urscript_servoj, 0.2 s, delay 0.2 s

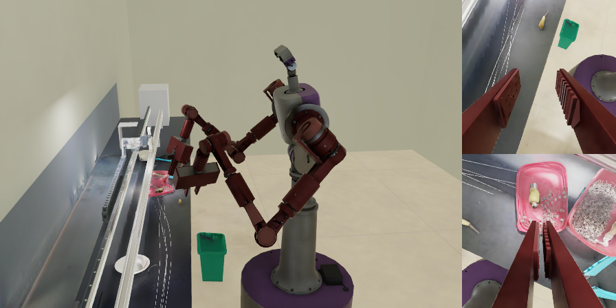R joints 153 -97 -102 -85 11 112 -7, 606 -108 89, 37 17 -91, 45 -89 1, 3. L joints 34 72 -65 -110 -62 105 17, 501 233 143, 20 -54 -82, -94 -33 -1, 35. Base. Camera 442 1737 848, -6 -94 -34, -100 6 0
servoj([2.6681, -1.6850, -1.7838, -1.4804, 0.1898, 1.9608, -0.1192]) # right
rq_move(246) # right
servoj([0.5870, 1.2519, -1.1373, -1.9199, -1.0853, 1.8292, 0.2923]) # left
rq_move(159) # left
set_base([0.000, 0.000, 0.0000])

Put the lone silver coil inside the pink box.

servoj([2.5368, -1.5583, -1.6973, -1.5752, 0.2587, 1.7099, -0.1739]) # right
rq_move(254) # right
rq_move(161) # left
set_base([0.000, 0.000, -0.0020])
